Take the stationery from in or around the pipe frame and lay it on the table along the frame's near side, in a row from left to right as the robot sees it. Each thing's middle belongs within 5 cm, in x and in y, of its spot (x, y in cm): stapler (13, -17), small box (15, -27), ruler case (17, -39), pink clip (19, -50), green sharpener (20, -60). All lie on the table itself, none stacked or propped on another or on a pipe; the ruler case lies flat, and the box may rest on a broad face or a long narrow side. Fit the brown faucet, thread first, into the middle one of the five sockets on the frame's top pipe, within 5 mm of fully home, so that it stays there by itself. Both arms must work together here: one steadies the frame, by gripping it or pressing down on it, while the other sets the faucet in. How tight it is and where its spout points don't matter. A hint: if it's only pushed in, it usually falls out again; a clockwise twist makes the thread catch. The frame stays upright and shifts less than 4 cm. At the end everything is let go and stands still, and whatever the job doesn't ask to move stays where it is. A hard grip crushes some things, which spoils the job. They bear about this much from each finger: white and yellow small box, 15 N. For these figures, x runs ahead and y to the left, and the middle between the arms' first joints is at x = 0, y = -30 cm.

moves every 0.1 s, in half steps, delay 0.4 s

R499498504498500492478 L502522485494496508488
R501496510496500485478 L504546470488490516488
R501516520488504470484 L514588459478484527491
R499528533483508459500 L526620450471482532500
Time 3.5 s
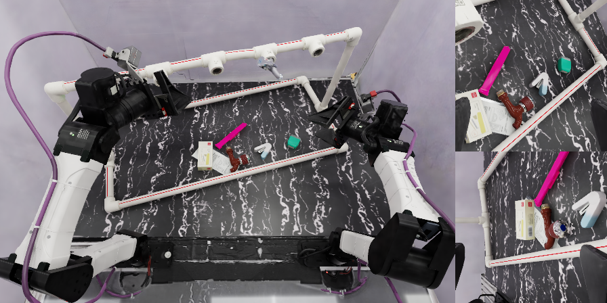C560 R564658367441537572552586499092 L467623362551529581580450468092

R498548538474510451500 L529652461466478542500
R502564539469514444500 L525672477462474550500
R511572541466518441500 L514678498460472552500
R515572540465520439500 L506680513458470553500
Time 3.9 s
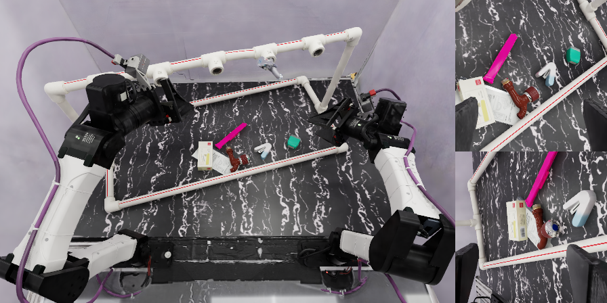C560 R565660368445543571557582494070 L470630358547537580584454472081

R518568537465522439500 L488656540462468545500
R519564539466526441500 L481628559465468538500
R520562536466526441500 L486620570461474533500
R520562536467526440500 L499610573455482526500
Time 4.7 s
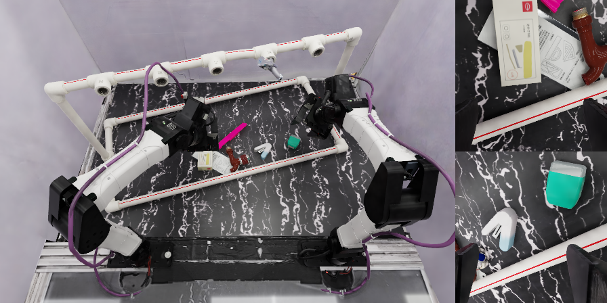C560 R562682381485584552585538464070 L478678361509581557599489499081

R520550511495514472500 L493534498
R519548495495510481500 L494520500498504501500
R513526494499506488500 L494512500
R509516494500504492500 L494508502
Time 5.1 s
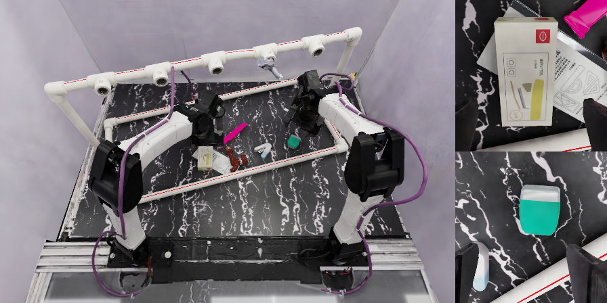C560 R562694386510592539588510454070 L479694369499590543600499505081

R504506501502504493500 L492508500
R503502503502502493500 L491510498
R502502501502502493500 L491510498
R502502499500502494500 L491510498
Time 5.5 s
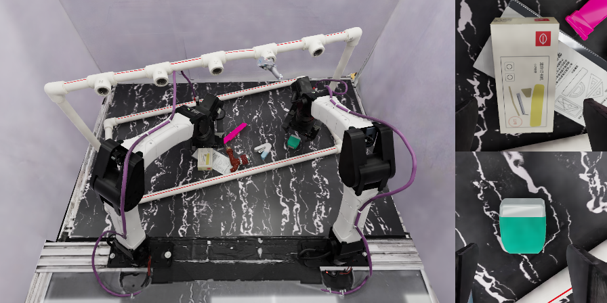C560 R564701385518592535587502451070 L479697369499591542600499504081

R502504499500502494500 L491510498
R502502499500502494500 L491510496
R502502499500502494500 L491508496
R502502499500502494500 L493508498
R502502499500502494500 L496504499
R502502499500502494500 L498504499
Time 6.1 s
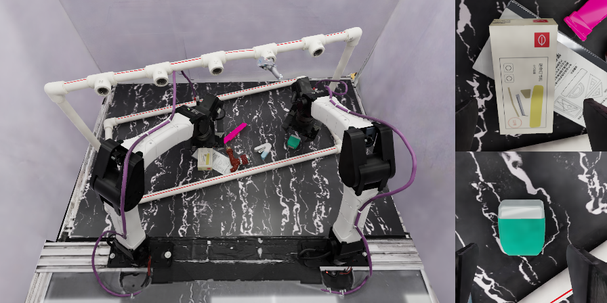C560 R565701386518592535587502450070 L479697369499591542600499503081

L498504499
L498504499
L498504499
L498504499
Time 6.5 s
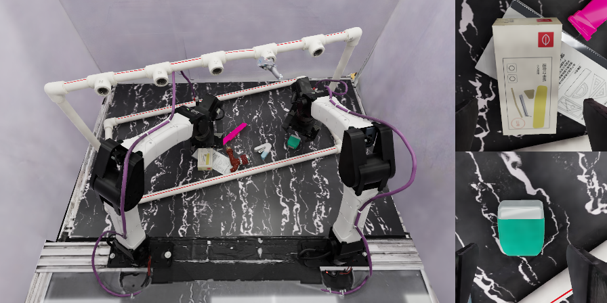C560 R565701386519592535587501450070 L478697369499591542600499503081

L498504499
L498504499
L498504499
L498504499
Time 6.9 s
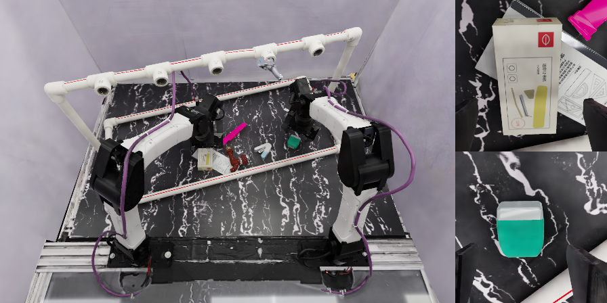C560 R565702386521591535586499450070 L478697369499591542600499503081

hold
hold
hold
hold
R493508498499494502500 L501506502
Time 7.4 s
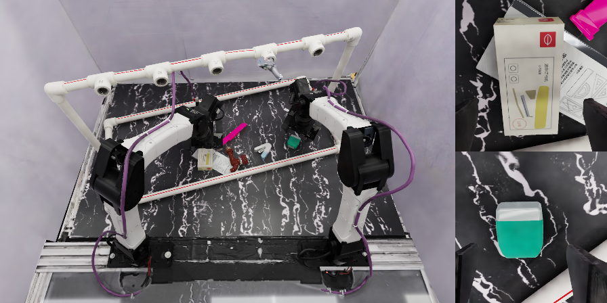C560 R565702386521591535586499450070 L478698369499591541600500503081

R489514497497488505500 L499514502
R482530496496484507500 L499532502
R477546498496482509500 L497546505
R479554499496486509500 L500550506
R480554501498488509500 L502546508
R483536505502490508500 L507530511
R484524509504492507500 L507516511505500497500
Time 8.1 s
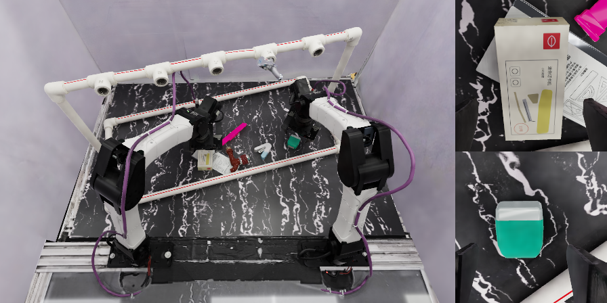C560 R565703385520592535587499451070 L477701368499591541600500503081

R495510512507498502500 L507502511505500497500
R504504514508504498500 L506498509
R505504509505504497495 L503498505504500499495
R505504505505504497495 L503498503502500499495
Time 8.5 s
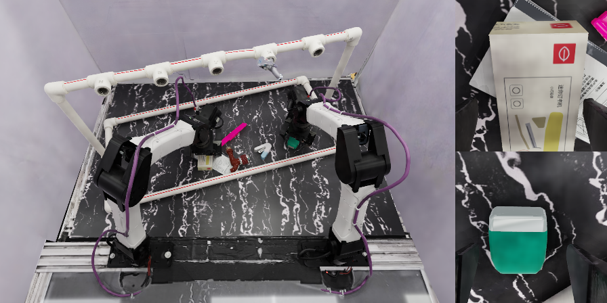C560 R564710384518593533589499454070 L477709368498592539600501503081

R503504503503502497494 L501498502502500499494
R501504504504502499494 L501496502502500499494
R499504504504502499495 L501498502502500499495
R499504502504500499494 L501496502502500499494
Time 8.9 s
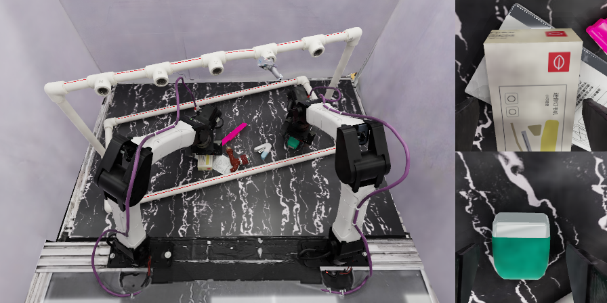C560 R564710385519592534588499453068 L477709369499591541600500503078

R499504502502500499494 L501496502502500499494
R499504502502500499494 L501496502502500499494
R499504502502500499494 L501496502500500500494
R499504502502500499494 L501496502500500500494
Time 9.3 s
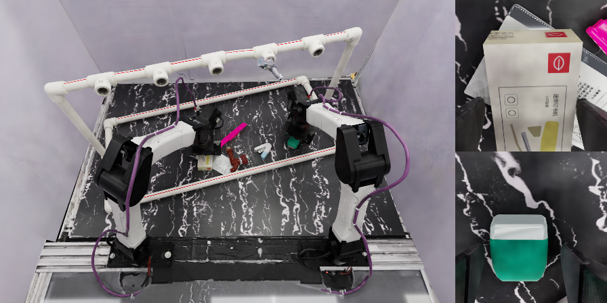C560 R564711386520592535588499452060 L477709369499591541600500503071

R499504502502500499494 L501496502500500500494
R499504502502500499494 L502494501500500500494
R499504502502500499494 L502494501502500499494
R501504502502500499494 L502494501502500499494
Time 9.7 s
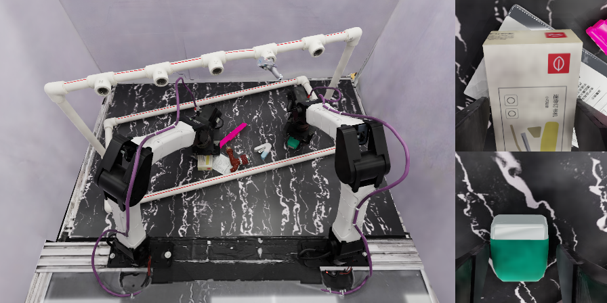C560 R564711386520592535588499452053 L477709369499591541600500503062

R502504501502500499494 L502496501500500500494
R502502501500500500494 L502496501500500500495
R502500499500500500494 L502494501502500499495
R502500499500500500495 L502494501502500499495
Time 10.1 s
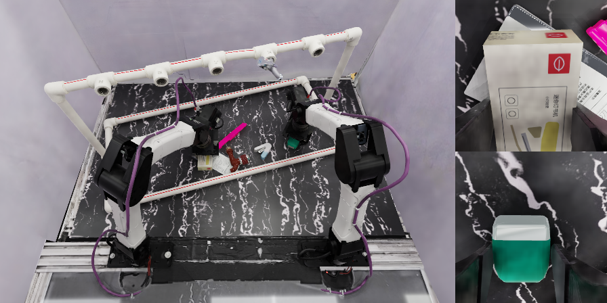C560 R564711386520591535588499452045 L477709369499591541600500503054

R502500499500500500495 L501496502500500500507
R502500499500500500507 L501496502
L502496501
L502494501
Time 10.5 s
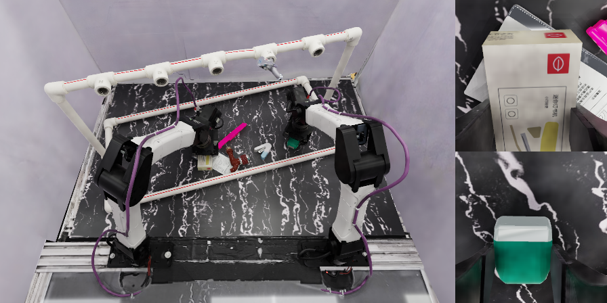C560 R564711386520591536588499452042 L477709369499591541600500503053

L502494501
L502494501
L502496501
L502494501
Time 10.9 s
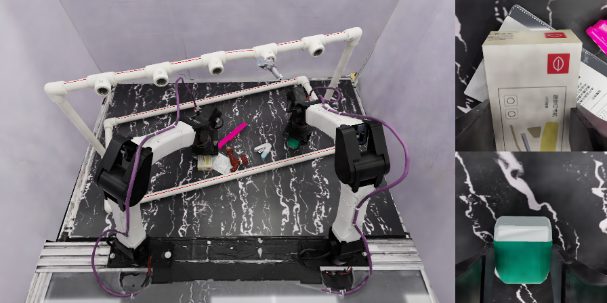C560 R564711386520591536588499452042 L477709369499591541600500503053

L502494501
L501494502
L501494502
L502496501
L502496501
L502496501
R497458513509500502500 L507454511507500496500
R494416524516500504500 L514414521514500492500
R496392522516500504500 L513392519514500492500
R499370521516500504500 L512378513514500492500
R499372519516500504500 L505390503511500495500
R501392510511500503500 L500408494507500496500
R500426500 L497436490
R501450498 L497456490
R502488491496500499500 L494492485499500502500
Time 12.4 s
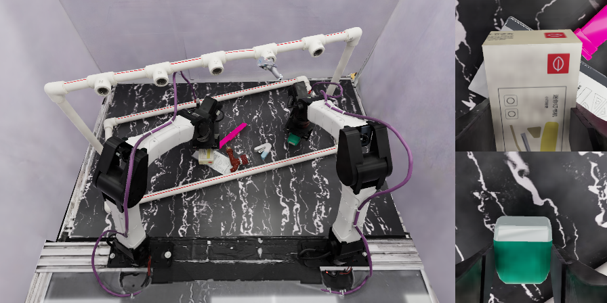C560 R564703388519590539588501452042 L479700372501590544600497503053

R501520487489500499500 L491520484493500506500
R499518490491500498500 L492520486495500503500
R502516491491500498500 L493518488495500503500
R502510491494500500500 L495512489
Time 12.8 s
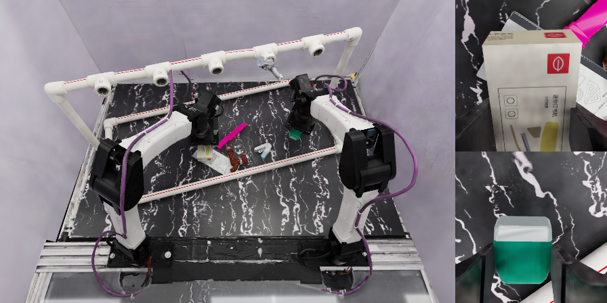C560 R564698387519590539588502453042 L478695371501590544600498503053

R503500495 L498506494
R503498495 L498504494
R501496498 L498504494
R501494498 L498504494
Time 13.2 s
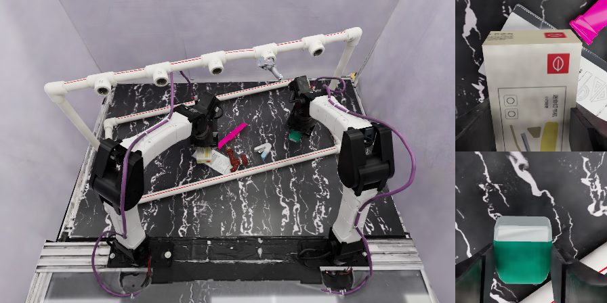C560 R564700387520591537588500452042 L478697370500591542600499503053

R501494498 L498504494
R501494498 L499502496
R501494498
R501494498
R501494498
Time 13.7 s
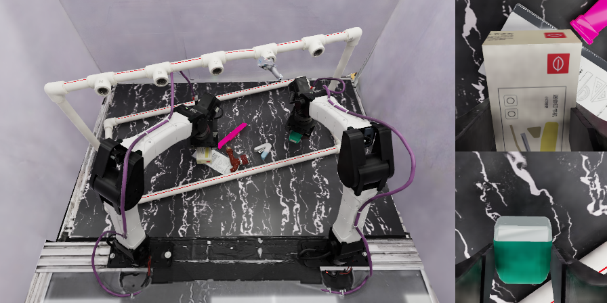C560 R564701386520591536588500452042 L477697370500591542600499503053

R499494498
R504472482501494504500 L501484473503494505500
R508448469505490509500 L503466448505490509500
R522440426505488509500 L514462407506482509500
R529432393505488511500 L532452380507480504500
R533448367506486509500 L540452363510474499500
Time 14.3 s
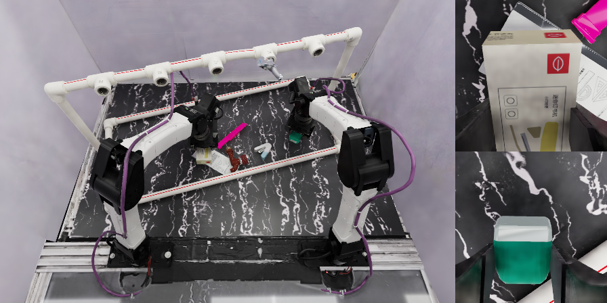C560 R564701386520591536588499452042 L477698370499591541600499503053

R531472359506484509500 L541462359510470499500
R530502355504484507500 L535480358510464499500
R531518361503484505500 L532494357510462499500
R527524377505484505500 L527520369509462502500
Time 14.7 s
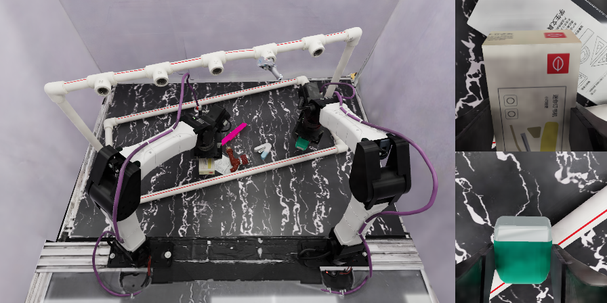C560 R569696373518592536589500455042 L481696356494591541600504506053

R525528386507484504500 L522540380507462504500
R514540422508486506500 L521556422510466497500
R505552451508488506500 L522568457511472493500
R496560486503490505500 L513568488511478493500
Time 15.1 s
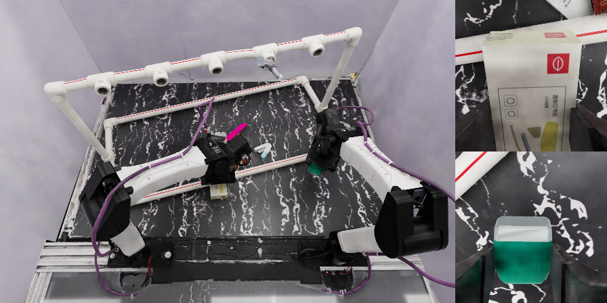C560 R576697347516592535591500459042 L491695333492590542599503513053

R489560505502492506500 L512556507512484493500
R489540520505494505500 L514534515512488493500
R486522526508496506500 L510520516511492495500
R493506527511498501500 L506510509503496497500
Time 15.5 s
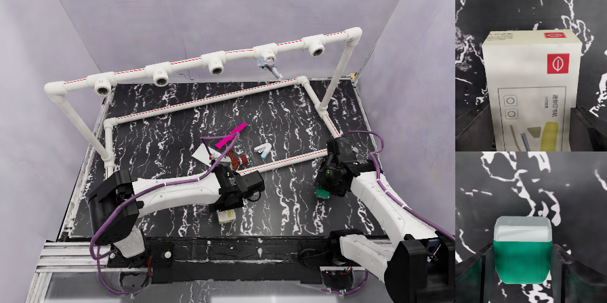C560 R580704331514592536593500463042 L495704318487590541597504523053

R496498524512502497500 L499508504495498497500
R498498515508502498500 L494506502
R497498511506502498500 L496506499
R497500511 L494504500
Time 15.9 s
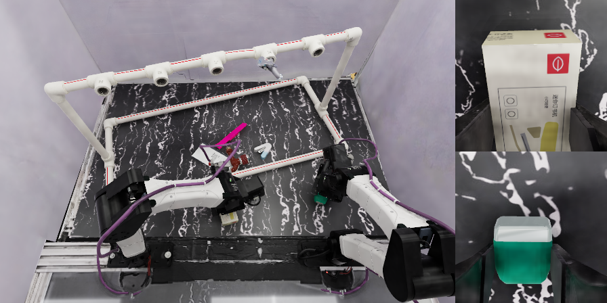C560 R581711330514593534593499464042 L497710319488590542596500528053

R497500511 L494502500
R496500509 L492502500
R496500509 L492502502
R496500509 L492502502
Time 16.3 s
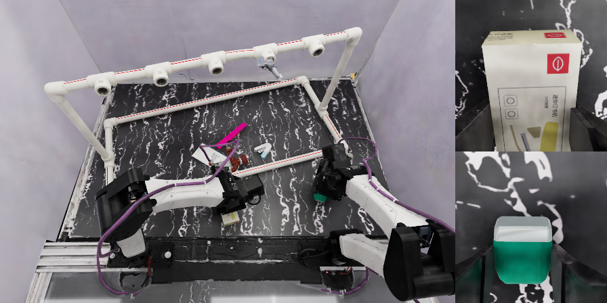C560 R581711332515592536593499464042 L497711318490591540596498528053

R496500509 L492502502
R496500509 L492502502
R496500509 L492502502
R496500507 L494502502
R497500505 L494502500
L496500499
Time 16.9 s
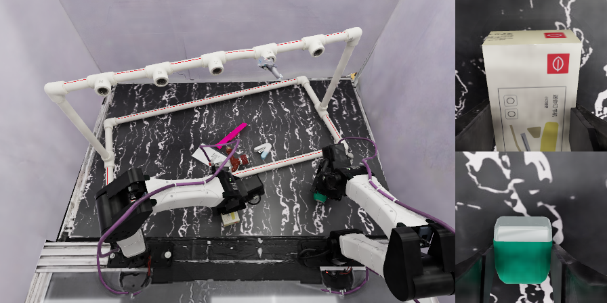C560 R581711332515592537593499463042 L498711318490591540596498528053

L496500499
L496500499
L496502499
L496500499
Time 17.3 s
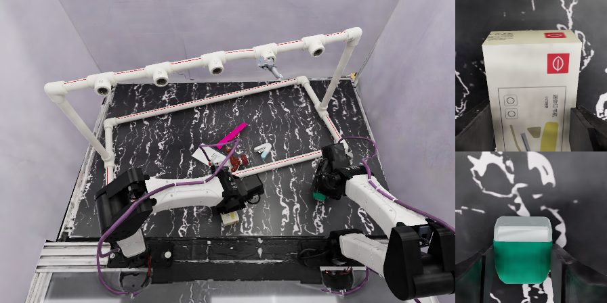C560 R580711333515591538593500463042 L497711319490591540596498528053

L496500499
L496500499
L496500499
L496500499
R500500500500500500522 L498500501501500502522
R500498500500500500522 L501498502502500499522
R500498500500500500517 L501498502502500499517
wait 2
L502496501
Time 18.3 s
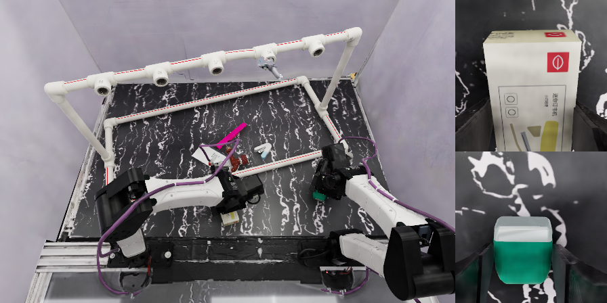C560 R580711333515591538593500463054 L497711319490591540596498528065

L502496501
L502496501
L502496501
L502496501
L502496501
L502496501
L502496501
L502496501
L502496501
R499472504502500499500 L507460504503500497500
R500446508504500501500 L510424506504500493500
R499418511506504500500 L512392515507504494500
R495400514507506502500 L513368525511506493500
R487414512503520505500 L538390550513524494500
R479436508500532508500 L558424571514538496500
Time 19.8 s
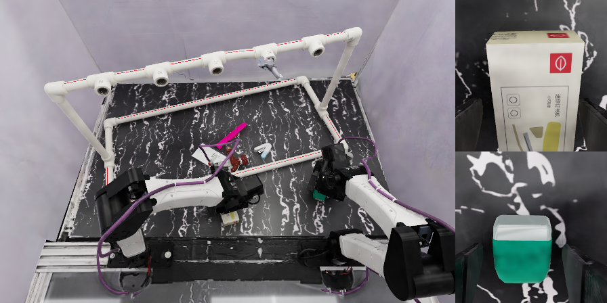C560 R580710332515591537593500463064 L497710319489591540596499528074

R466462511499544511500 L577458595515554496500
R461476519504552514500 L590480613519564495500
R467484523505548511500 L601494622521572494500
R477486523506542509500 L613490627524578489500
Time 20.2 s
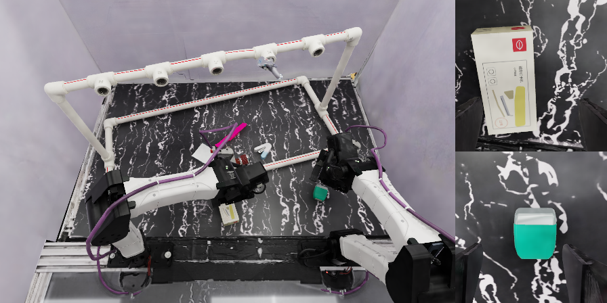C560 R579696336515589543591504459064 L503693323498589546597490523074

R490486517505530505500 L618482632525582487500
R497488513505520503500 L618476632527584486500
R502502508504512501500 L611478630530584488500
R503514505504506499500 L606484627532584489500
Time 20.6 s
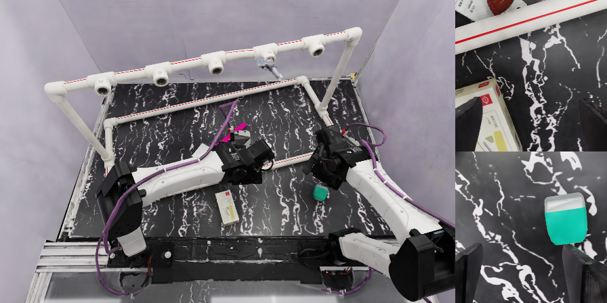C560 R573693338518590540582509443064 L511690338509585551600491497074

R502514506 L597494623532584489500
R503514505 L591500623533584491500
R503508503 L577510604530574490500
R503506505 L568518585528564488500
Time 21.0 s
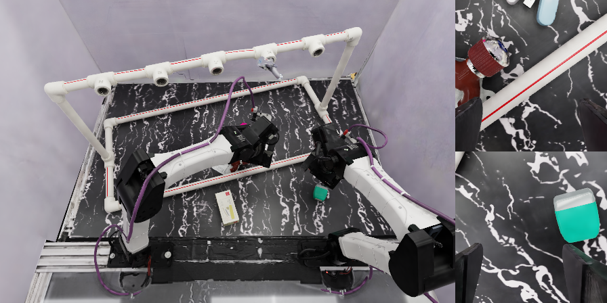C560 R572693340520590539576511436064 L524690357528580553593492463074

R503508503 L547538543518546491500
R503508503 L533550516509534494500
R503508503 L529532507506522492500
R502508501 L522522504502516491500
